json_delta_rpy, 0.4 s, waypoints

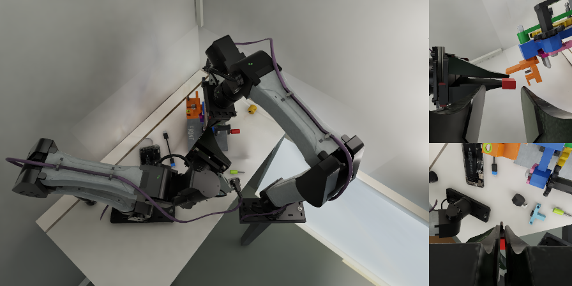R 189 -2 233, 18 46 -87, 23 -88 -41, 6. L 148 1 230, 87 -44 -23, -3 41 -91, 45. Camera -192 -8 837, 47 -2 -88, -2 -100 1

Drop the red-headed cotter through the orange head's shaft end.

{"right": {"position": {"x": 0.4, "y": 0.0, "z": 0.1}, "rotation": {"roll": 0.0, "pitch": -0.1, "yaw": 0.0}, "grip": 0.00}, "left": {"position": {"x": 1.0, "y": -8.1, "z": -9.5}, "rotation": {"roll": 0.0, "pitch": 1.0, "yaw": -2.6}, "grip": 0.53}}
